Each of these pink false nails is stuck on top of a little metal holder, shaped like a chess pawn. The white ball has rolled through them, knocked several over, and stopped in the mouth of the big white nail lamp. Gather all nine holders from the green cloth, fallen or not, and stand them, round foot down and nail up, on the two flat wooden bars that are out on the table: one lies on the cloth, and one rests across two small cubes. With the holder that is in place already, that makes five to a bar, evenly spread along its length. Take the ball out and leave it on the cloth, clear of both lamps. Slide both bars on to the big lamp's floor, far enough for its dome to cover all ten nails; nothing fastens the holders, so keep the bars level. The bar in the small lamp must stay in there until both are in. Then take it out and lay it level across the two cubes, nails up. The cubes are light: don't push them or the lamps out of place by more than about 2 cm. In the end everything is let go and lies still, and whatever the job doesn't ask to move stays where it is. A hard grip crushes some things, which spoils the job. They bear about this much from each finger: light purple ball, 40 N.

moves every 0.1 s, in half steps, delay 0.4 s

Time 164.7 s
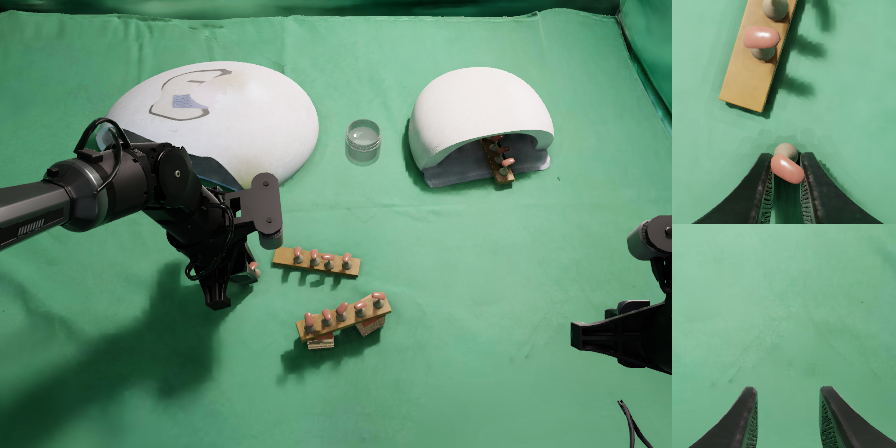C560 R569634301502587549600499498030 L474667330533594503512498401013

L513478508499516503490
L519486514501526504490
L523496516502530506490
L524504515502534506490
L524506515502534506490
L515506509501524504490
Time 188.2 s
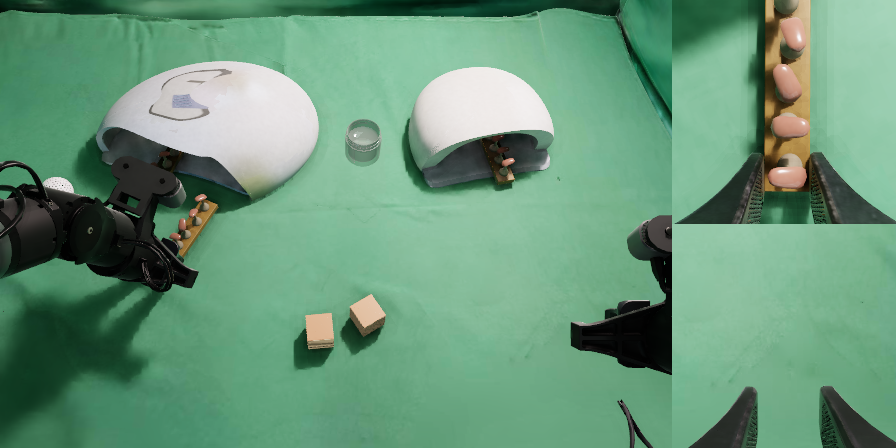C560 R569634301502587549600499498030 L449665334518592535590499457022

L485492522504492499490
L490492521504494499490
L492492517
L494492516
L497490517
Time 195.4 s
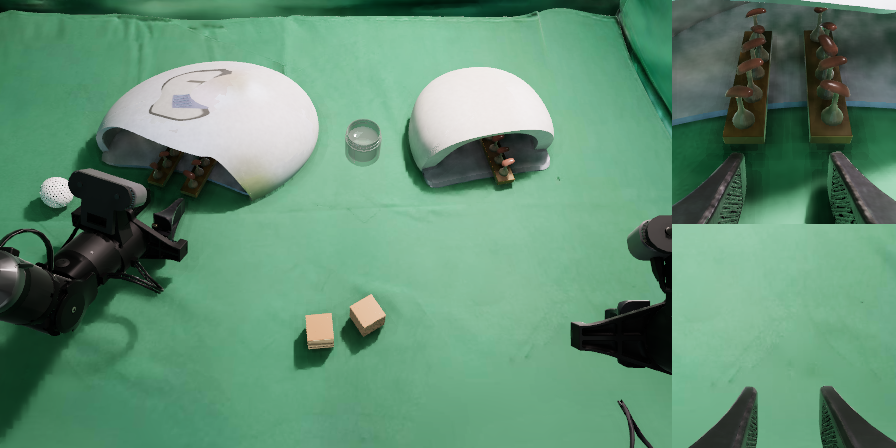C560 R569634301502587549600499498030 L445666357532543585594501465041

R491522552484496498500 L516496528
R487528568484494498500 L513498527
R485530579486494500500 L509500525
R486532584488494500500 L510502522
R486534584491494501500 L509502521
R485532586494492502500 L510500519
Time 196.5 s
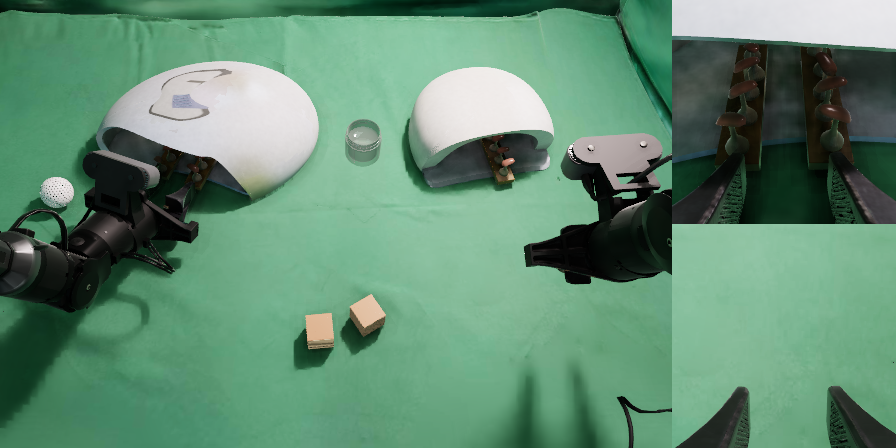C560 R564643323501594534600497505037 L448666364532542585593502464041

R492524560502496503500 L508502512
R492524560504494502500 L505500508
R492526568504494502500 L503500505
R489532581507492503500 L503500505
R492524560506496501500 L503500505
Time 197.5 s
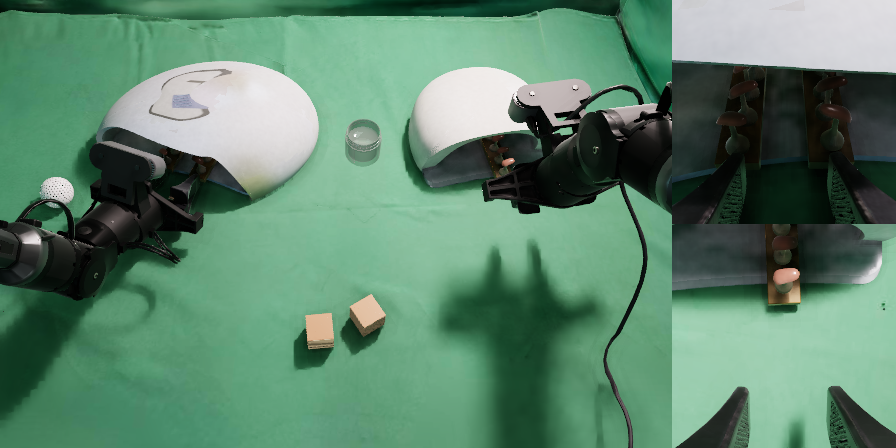C560 R559654349496593536599499513037 L449666367532543585593501464041

R500508519
R504502509 L494498487
R504502507 L487496477
R504502507 L486494475
R503502505 L485488477
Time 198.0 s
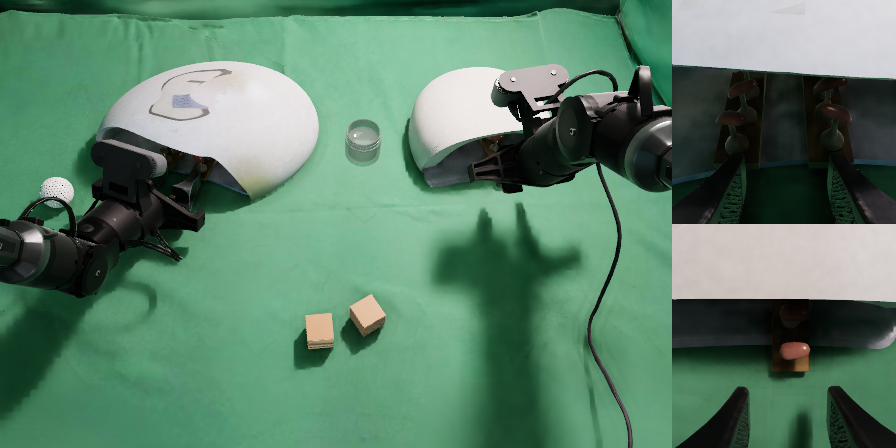C560 R557658359494592539598499517037 L449666367532543585593501465041

R503502505 L488484482
L488484482
L491484482
L491484482
L491484482
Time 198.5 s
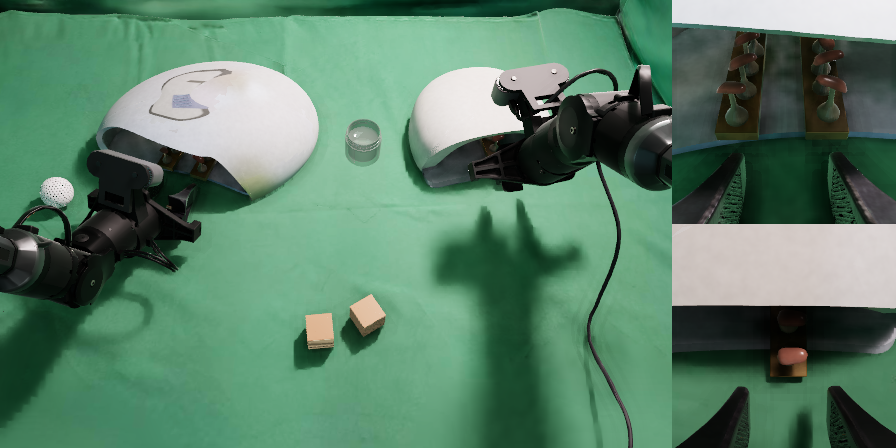C560 R558658359494592540598499517037 L448667363531545584594500465041

L492484488
L496486493
L496486498
L496488498
L496488498
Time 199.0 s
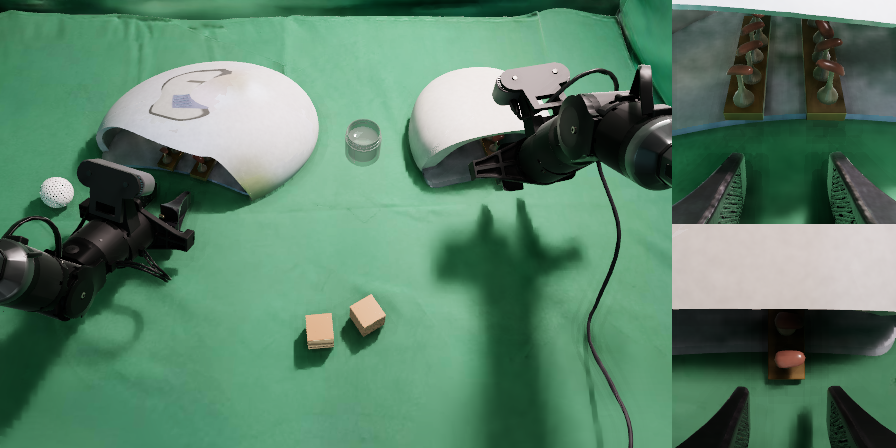C560 R558658360494591540599499517037 L447667360531545584594500466041

L496488498
L497490499
L499494498
hold
hold
hold
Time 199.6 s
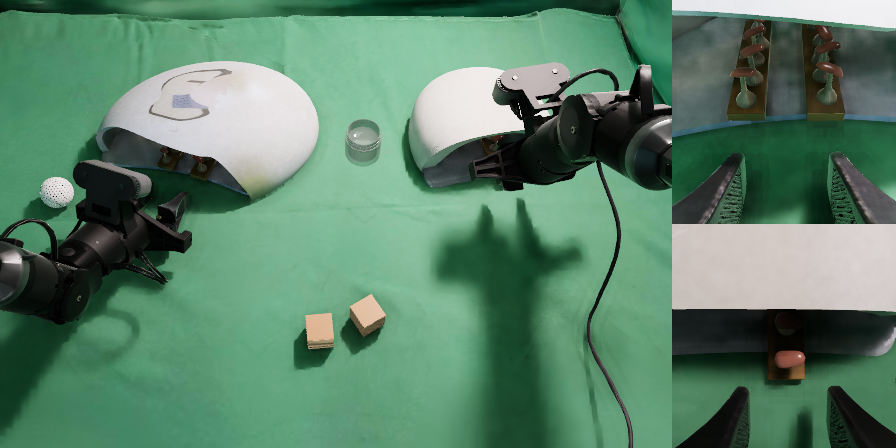C560 R558658360494591540599499517037 L446666359531544584594500465041

hold
R498520511 L502484499
R498540523 L504468499
R496548527 L497460478489498502500
R497546524 L490462456479496504500
R497528514 L485470433470494505500
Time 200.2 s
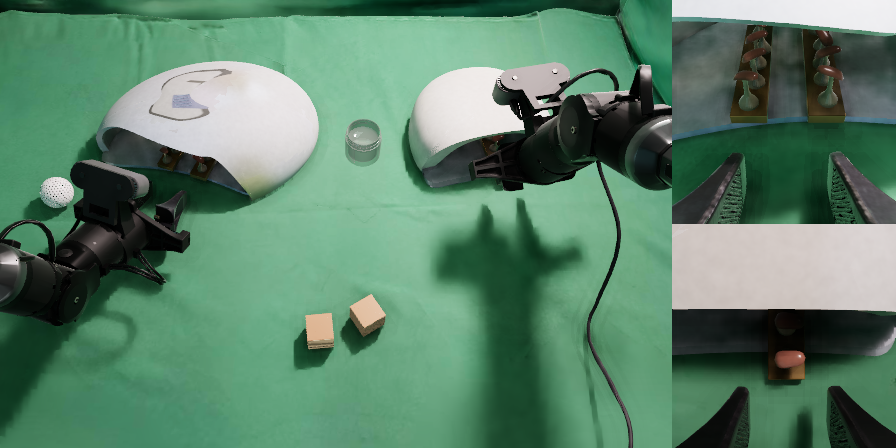C560 R558659360494591540599499517037 L446665359531543585594500465041

R500512507 L480476422466492506500
L478480416466490506500
L485490438473492503500
L485490438473492503500
L483486430473490503500
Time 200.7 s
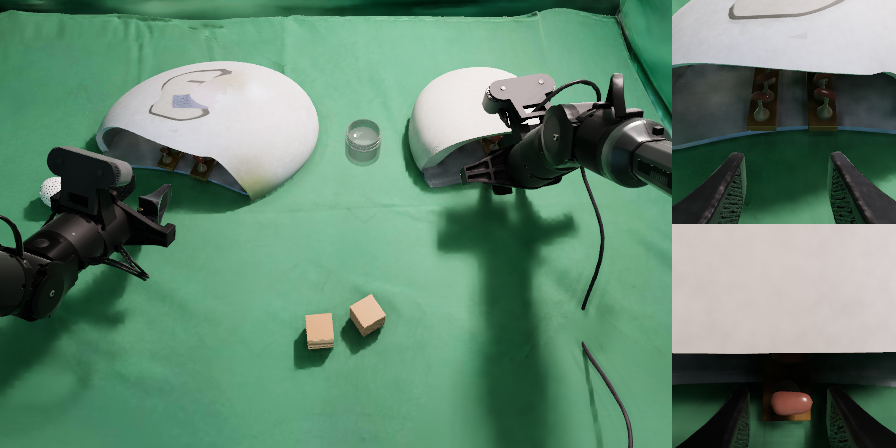C560 R557667364494592540599499517037 L443654353528549583595501467041

L478480419470488505500
L483490437476490504500
L482490436476488504500
L480484429475486502500
L477478417473484503500
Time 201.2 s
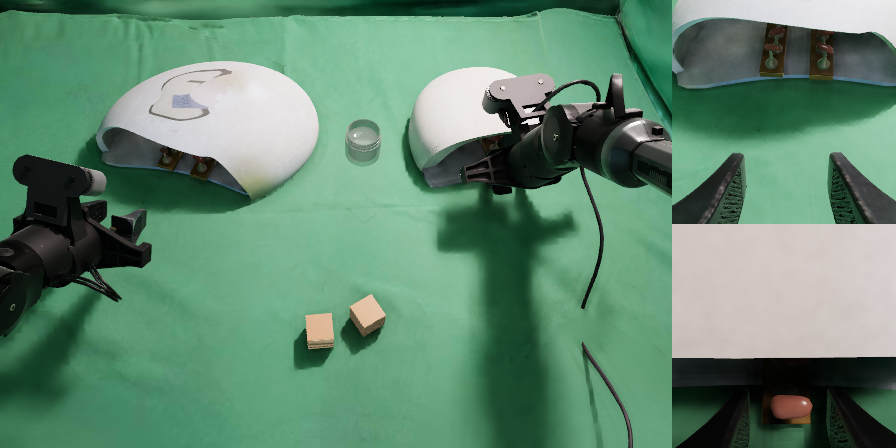C560 R557667364494592540599499517037 L439648340521562575596500473041

L483488437478488503500
L482488436478488503500
L478482431477486501500
L476474420475484502500
L484480439480488499500
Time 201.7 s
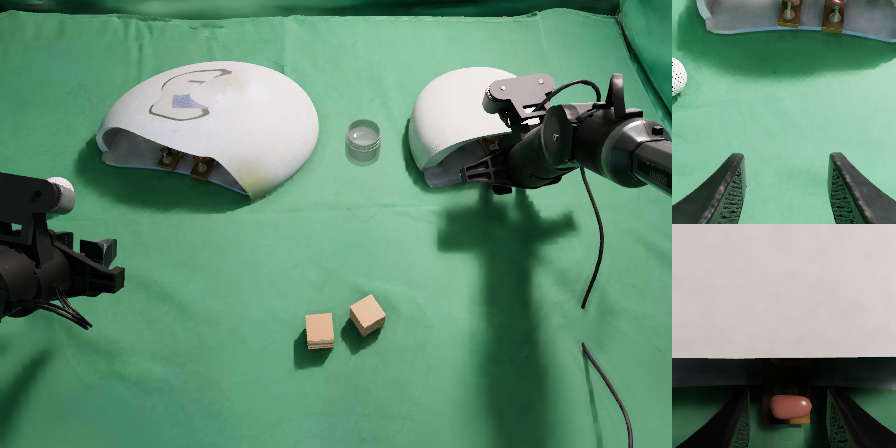C560 R557667364494592540599499517037 L434643327513572568598500481041

R500500500500500500463 L484478439480486499500
R500500500500500500463 L482474433477484498500
R500500500500500500478 L477468422473480499500
R500500500500500500479 L484476439477484498500
R500496493500500500479 L495488463486490497500
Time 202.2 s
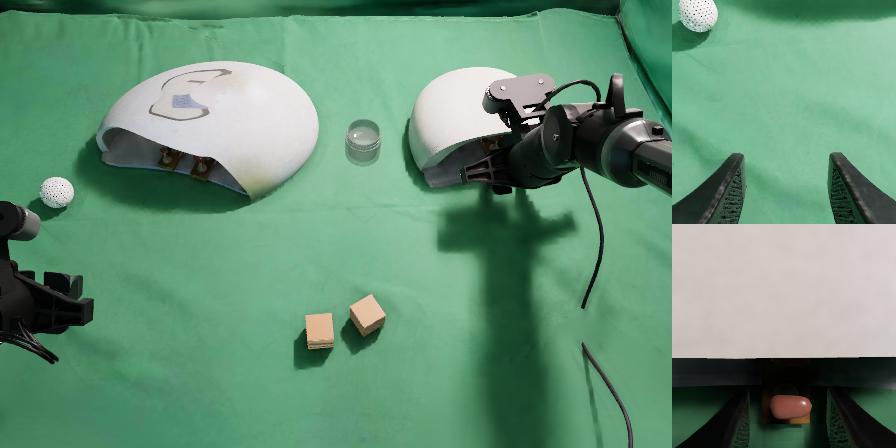C560 R557667364494592540599499517030 L429638314506580560599501488041

R501490487 L503496483492496496500
R503492476 L507498493495498496500
R504492469 L507498496
R508494457 L504498495
R510494446 L504498495
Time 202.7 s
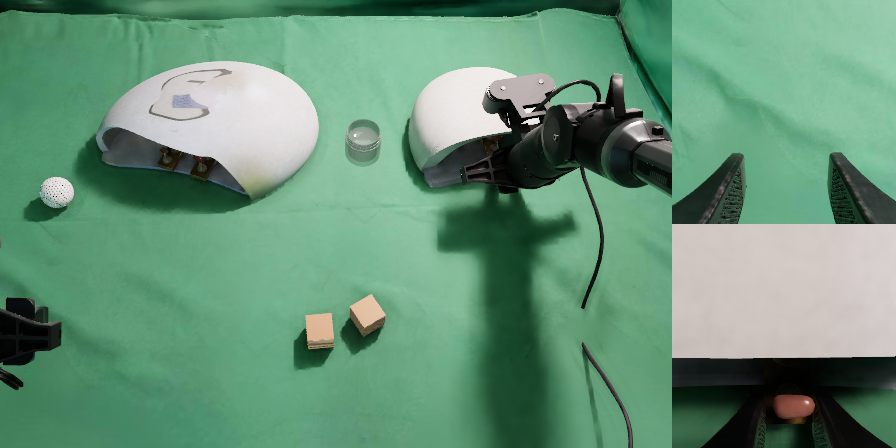C560 R557667364494592540599499517022 L425634303500586551600501497041

R512494435 L505500497
R512494430 L503500498
R509492427503498501490
R508492425503496501490
R501486428502488499490
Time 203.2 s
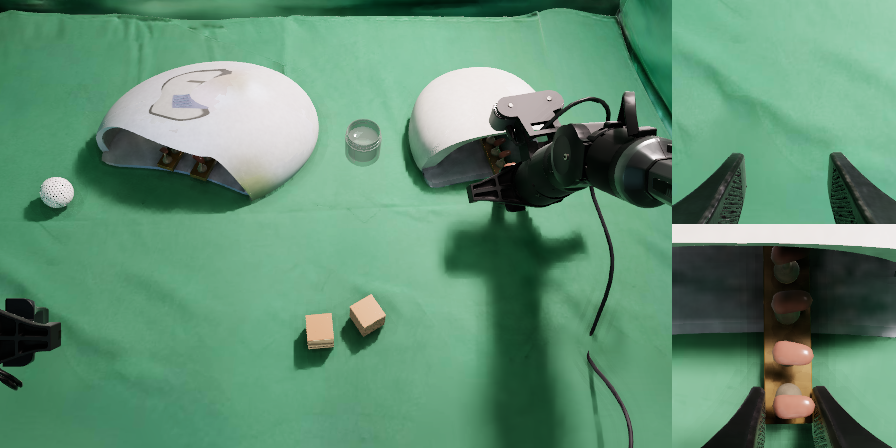C560 R559667356494592539599499517022 L426633303501586551600500498041

R493480428502482499490
R479470439502470499490
R468466447500462500490
R458466458498456501490
R451468462497452499490
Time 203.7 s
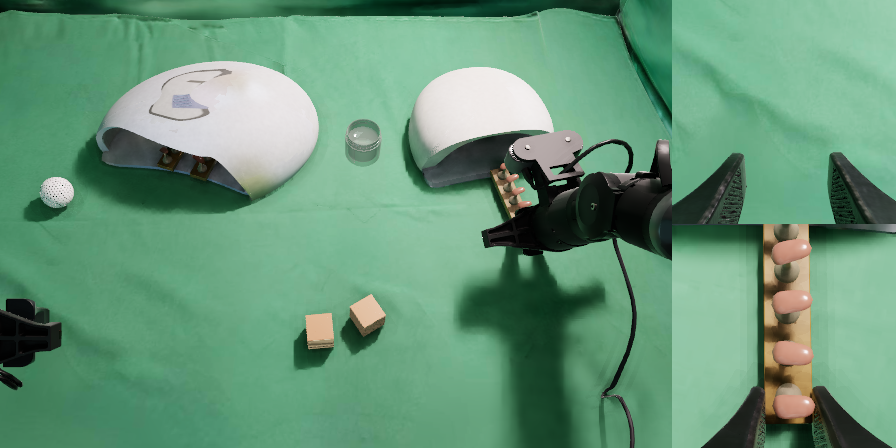C560 R560665341492592539598499521022 L426633303501587550600500498041

R446474466497450499490
R443478468497448499490
R441480472498448501490
R442482474498448501490
R442484474498448501490
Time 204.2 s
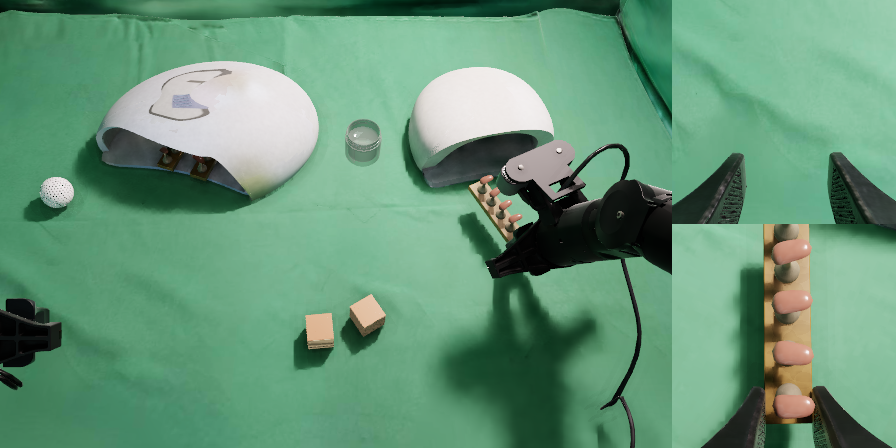C560 R555659333483591537589499545022 L426633303501587550600500498041

R441486472498448501490
R441492472498448501490
R443496471498446501490
R443500471497446499490
R441502469496448501490
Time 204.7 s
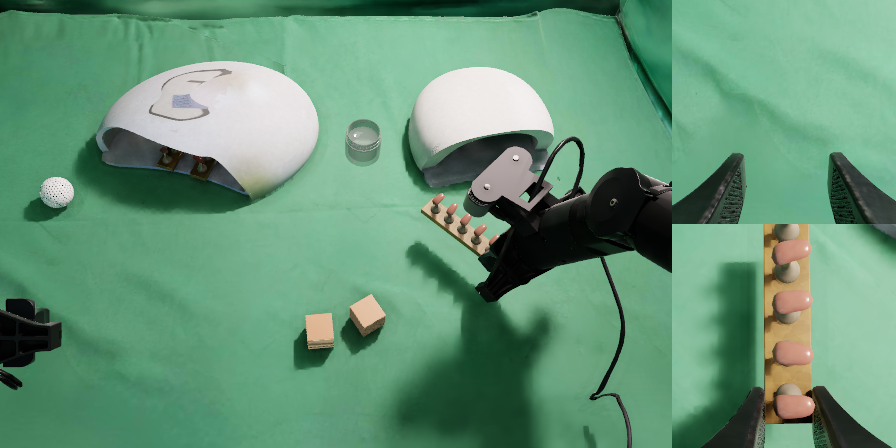C560 R545656329472591529569499573022 L426633303501587550600500498041

R441502469496448501490
R442502466494448502490
R442502466496448501490
R444502465494448499490
R444502465494448499490
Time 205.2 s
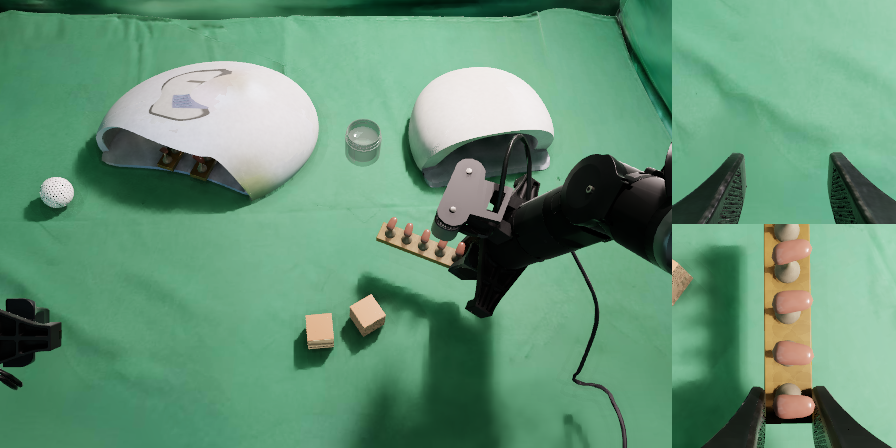C560 R535655326464591519540496592022 L426633303501587550600500498041

R445502464494446499490
R449504466494448499490
R456504466494454499490
R466504470494462499490
R474508472494468499490
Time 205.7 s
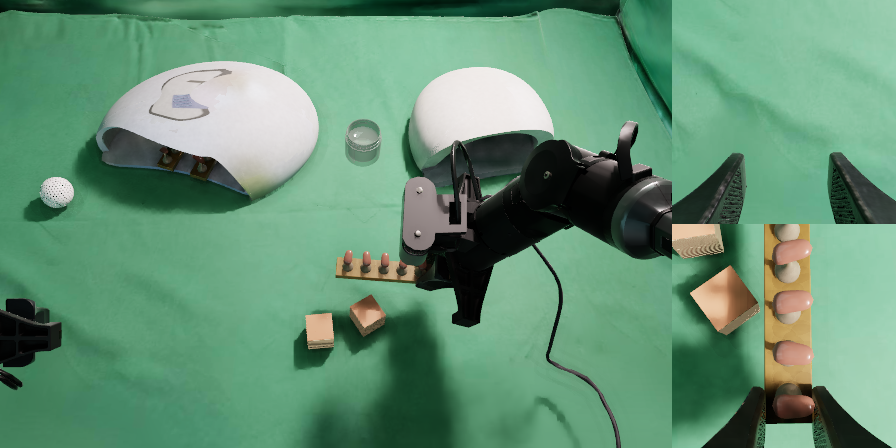C560 R524655323459591506507497600022 L426633303501587550600500498041

R481512474493474497490
R484516475495478496490
R485514477495480496490
R485514477495482496490
R486514478493482497490
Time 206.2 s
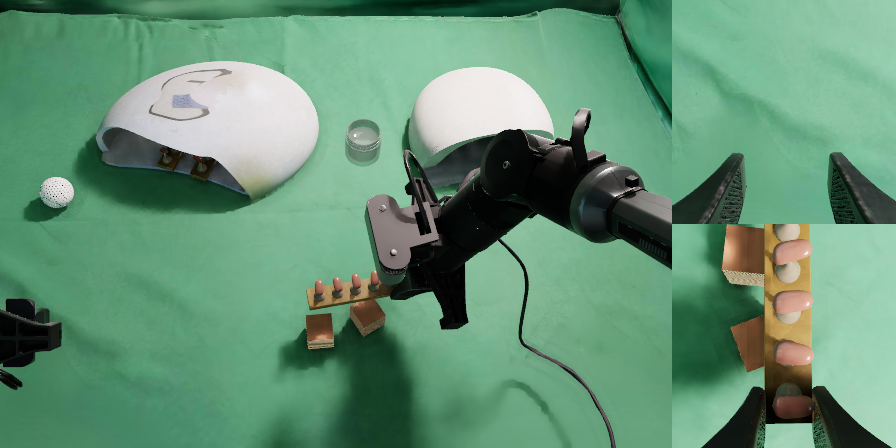C560 R516655320459591496482497598022 L426633303501587550600500498041

R490510478494484499490
R494506480494488499490
R498504482494492499490
R498504482494494499490
R498502482494494499490
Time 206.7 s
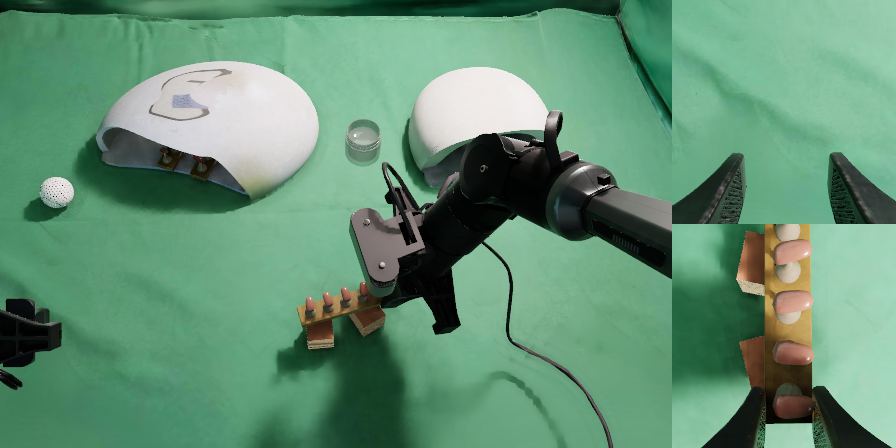C560 R514658318461592492473497596022 L426633303501587550600500498041

R498502482493496497490
R497502485494496499490
R498502489
R499502496
hold
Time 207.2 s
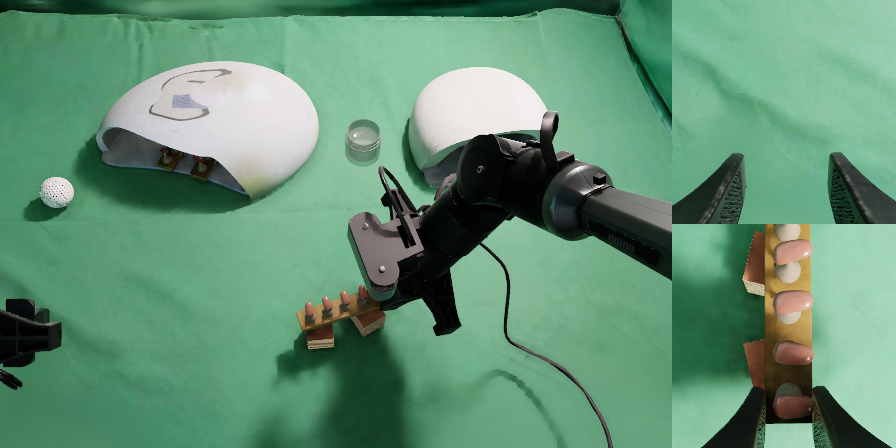C560 R513658318461591490470497595022 L426633303501587550600500498041

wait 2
R500506500
R498510501
R499514503
R499516503
R498512504
R498508504
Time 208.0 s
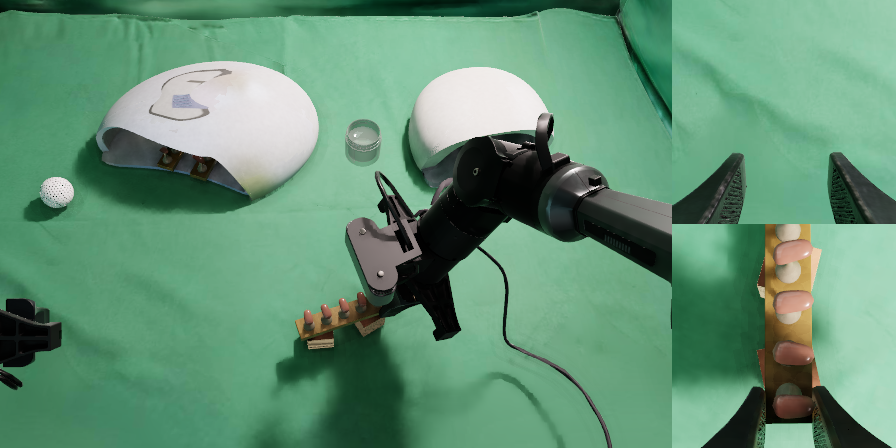C560 R513659316462591488468500595022 L426633303501587550600500498041

R498504504
R498502504
R498502504
hold
R500502500501502502514
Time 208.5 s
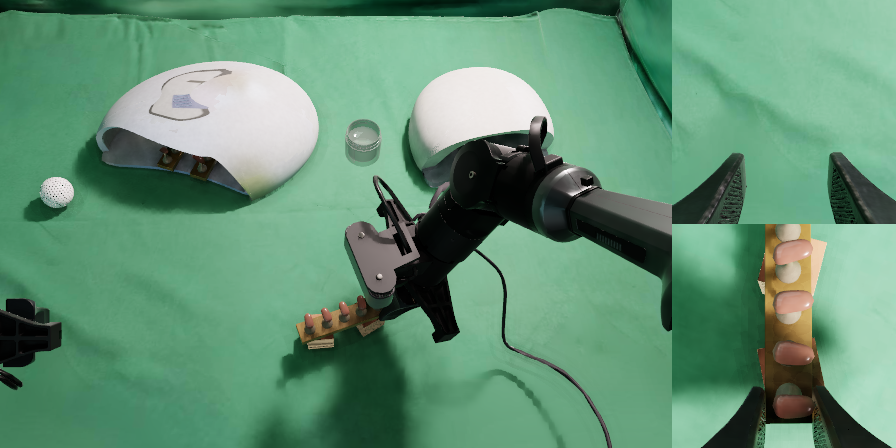C560 R513661316462592487468501595022 L426633303501587550600500498041

R500502500500502500513
R500500500500502500510
hold
hold
hold
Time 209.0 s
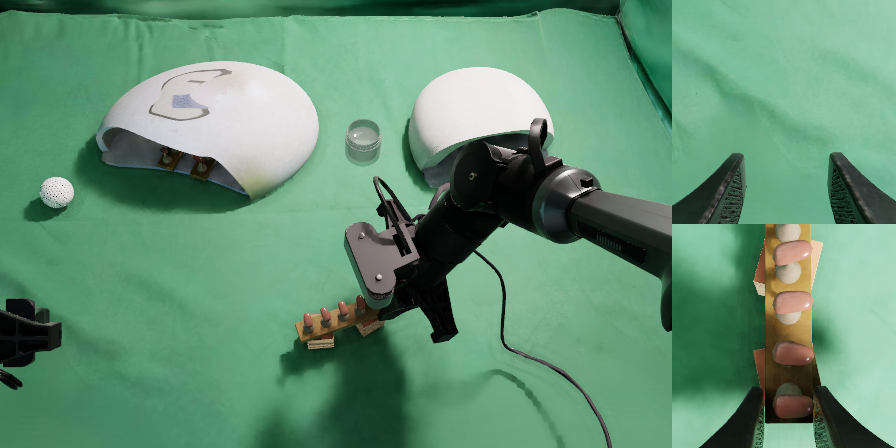C560 R513661316461591488468500595029 L426633303501587550600500498041

R509486503
R517472503
R522458505
R526448507
R545434514503500498516
R560424518504500499516
R580412524509502499509
R591406526511504498500
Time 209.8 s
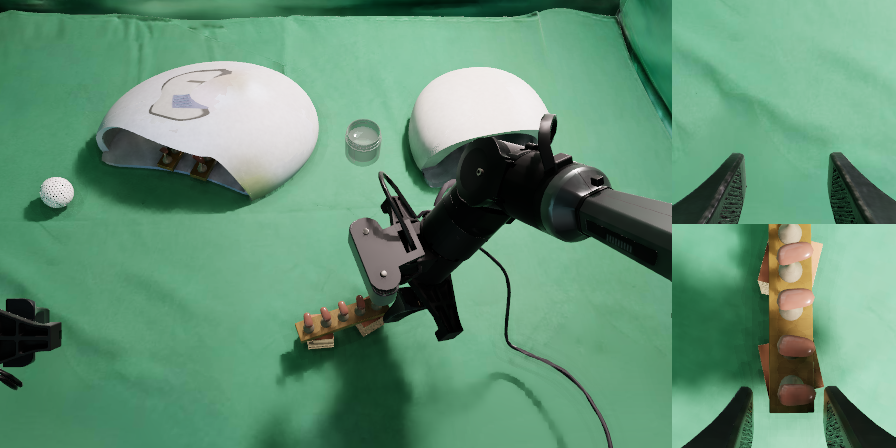C560 R514658316461591488469500595034 L426633303501587550600500498041

R567434518508500497500
R538464506
R516486499
R509490499
R507490500
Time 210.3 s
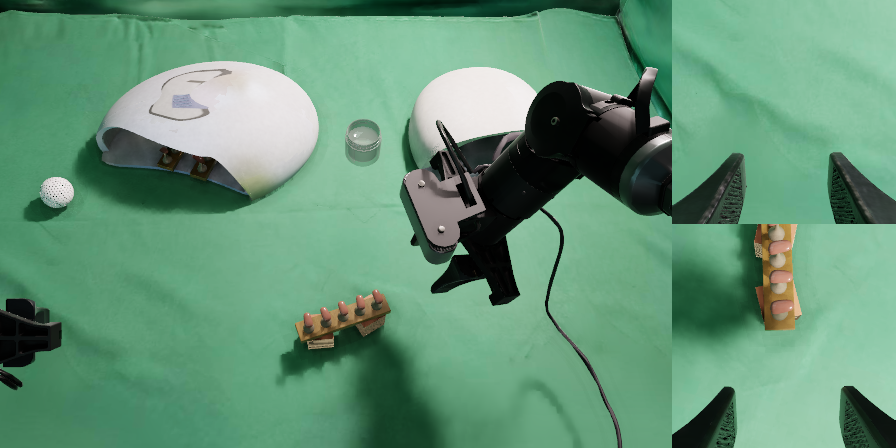C560 R526643321460592493472495596050 L426633303501587550600500498041

R507490500
R507492500
R506494501
hold
hold
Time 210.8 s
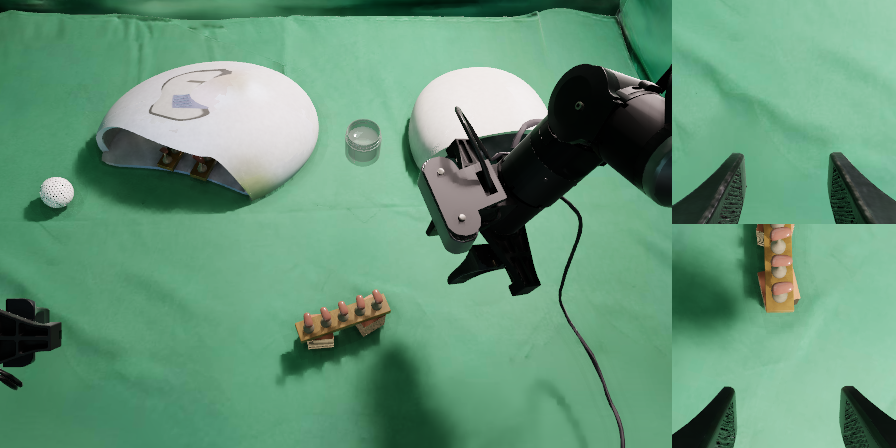C560 R529641321461592493471495596050 L426633303501587550600500498041

hold
hold
hold
hold
hold
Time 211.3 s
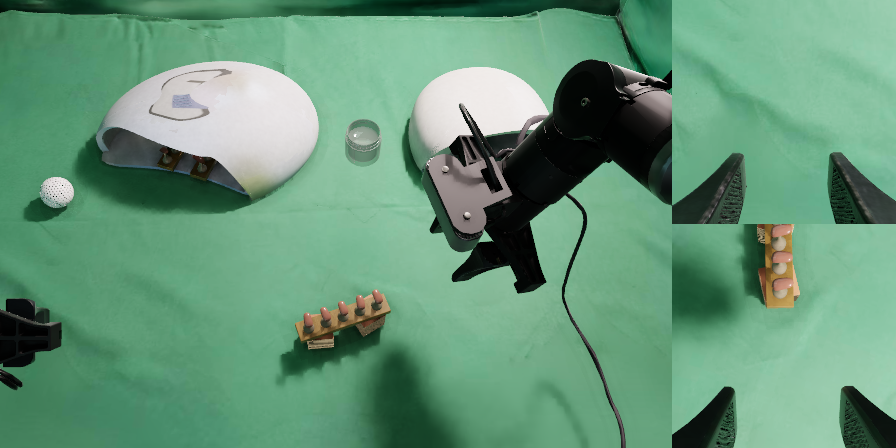C560 R530640322461592493471495595050 L426633303501587550600500498041

hold
hold
hold
hold
hold
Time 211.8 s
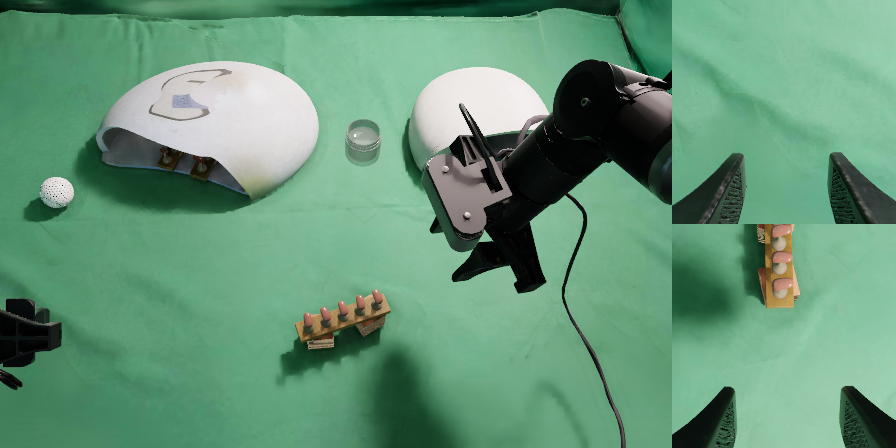C560 R530640322461592493471495595050 L426633303501587550600500498041

hold
hold
hold
hold
hold
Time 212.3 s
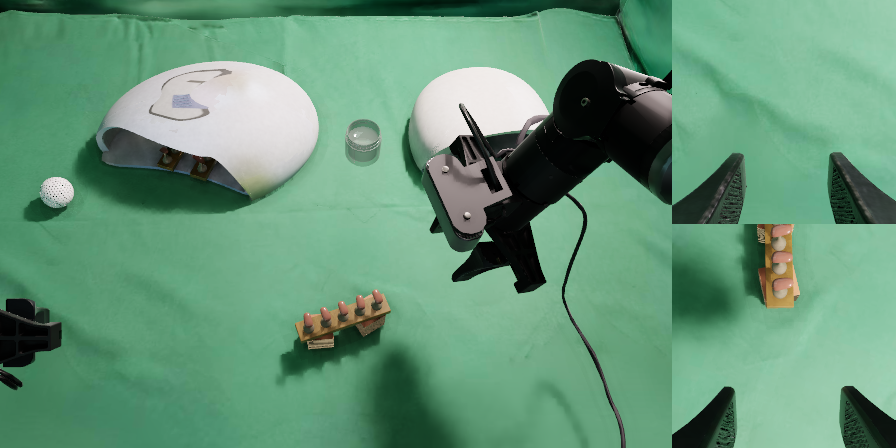C560 R530640322461592493471495595050 L426633303501587550600500498041

done
